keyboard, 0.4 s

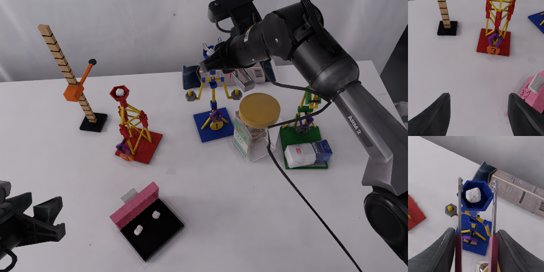R 28 426 486, -35 73 58, 86 2 50, 36. L -297 494 219, 12 61 78, 99 0 -15, 47. Camera 707, -3 82 58, 100 4 0

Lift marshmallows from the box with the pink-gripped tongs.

R> d3 r8 s5 x2
